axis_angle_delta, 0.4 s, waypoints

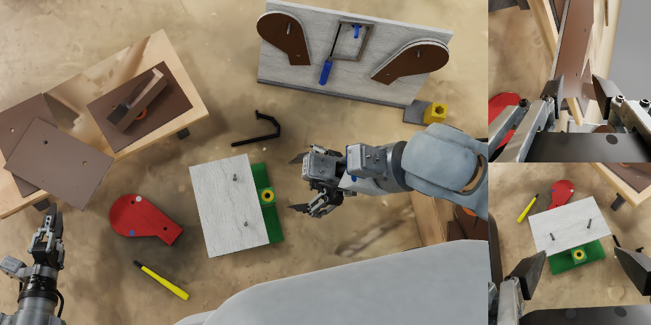R 263 -74 282, 17 59 -79, 96 -26 0, 80. L 326 388 171, 91 -16 -37, 37 -6 93, 34. Camera 112 45 1191, 22 -5 -97, -21 -98 0

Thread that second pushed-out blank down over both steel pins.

right position: 0.0 0.0 0.0; gripper: 8.0
left position: 0.9 -0.1 -4.0; rotation: -0.19 -0.98 -0.02 20.5; gripper: 3.4
